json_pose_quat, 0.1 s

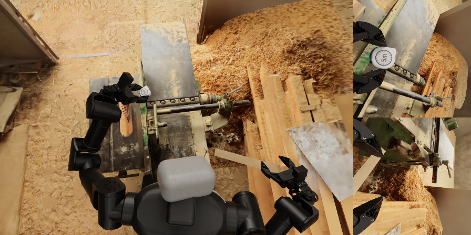R 268 -451 109, 75 29 -59, 37 -93 1, 92. L 545 220 188, 48 -54 -69, -76 -65 -1, 53. Camera 64 24 1174, 34 2 -94, 8 -100 1
{"right": {"position": [0.268, -0.451, 0.109], "rotation": [0.078, -0.877, -0.170, -0.443], "gripper": 0.092}, "left": {"position": [0.545, 0.220, 0.188], "rotation": [0.160, 0.834, -0.384, 0.362], "gripper": 0.053}}

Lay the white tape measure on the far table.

{"left": {"position": [0.592, 0.175, 0.161], "rotation": [0.149, 0.850, -0.363, 0.352], "gripper": 0.013}}
